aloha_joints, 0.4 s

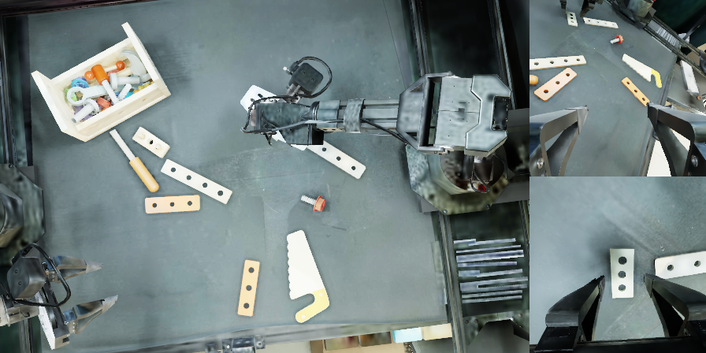R joints -15 18 20 -12 59 128, 123 -127 28, 15 -17 -97, -71 -70 2, 46. L joints -68 -24 52 -112 -69 39, -143 209 196, 17 -86 -49, -81 -40 43, 61. Camera -76 -63 1097, 9 -2 -100, -12 -99 0
[-1.187, -0.414, 0.915, -1.961, -1.203, 0.684, 1.00, -0.258, 0.321, 0.343, -0.203, 1.034, 2.229, 0.76]

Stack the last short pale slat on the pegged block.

[-1.187, -0.414, 0.915, -1.961, -1.203, 0.684, 1.00, -0.257, 0.331, 0.348, -0.210, 1.017, 2.241, 0.75]
